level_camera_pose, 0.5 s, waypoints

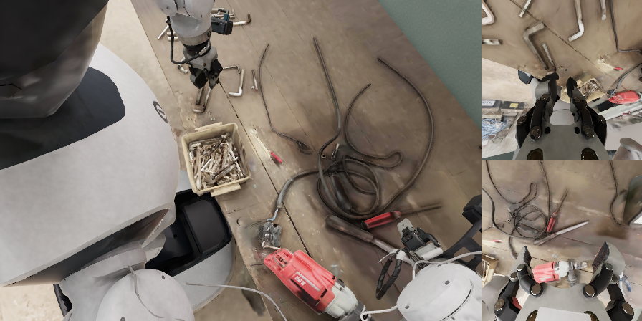R 334 555 30, 44 82 36, 65 -1 -76, 120. L -78 678 446, 11 98 -14, 88 -17 -45, 15. Camera 775, 0 94 33, 100 0 0
R583639258544582536565499424120 L481669362511598486588483455015

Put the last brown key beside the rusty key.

L493673320516595473569470434014
